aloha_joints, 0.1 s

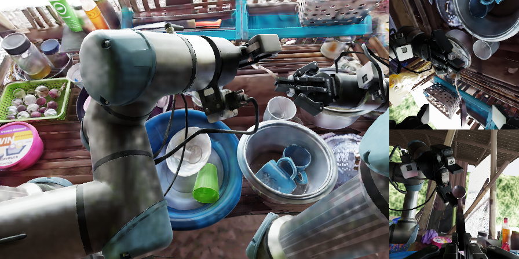R joints 55 -78 106 -18 -37 -14, 415 -175 339, -1 99 10, 99 0 11, 11. L joints 23 -106 120 -159 -72 -67, 405 -96 421, 59 -59 -55, 9 72 -68, 88. Camera 66 -17 768, 46 6 -89, 8 -100 -3
[0.405, -1.848, 2.101, -2.777, -1.254, -1.176, 1.00, 0.952, -1.366, 1.843, -0.306, -0.639, -0.252, 0.13]

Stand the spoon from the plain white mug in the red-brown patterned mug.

[0.405, -1.848, 2.101, -2.777, -1.254, -1.176, 0.54, 0.951, -1.366, 1.843, -0.306, -0.639, -0.252, 0.00]
